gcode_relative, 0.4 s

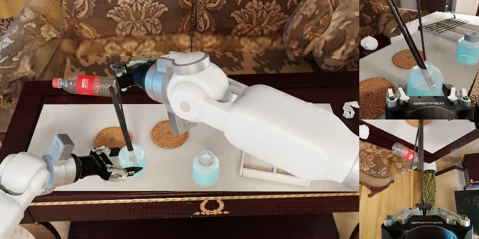R 694 156 335, 71 59 -38, -63 77 3, 2. L 673 144 34, 51 -70 -50, -81 -58 0, 68. Camera 8 -3 886, 69 2 -72, 1 -100 -2

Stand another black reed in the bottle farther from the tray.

T1 G91 G1 X-0.4 Y-0.6 Z-12.7 A-0.1 B0.1 C-0.1 S0.0
T2 G91 G1 X0.0 Y0.0 Z0.0 A0.0 B0.0 C0.0 S57.8
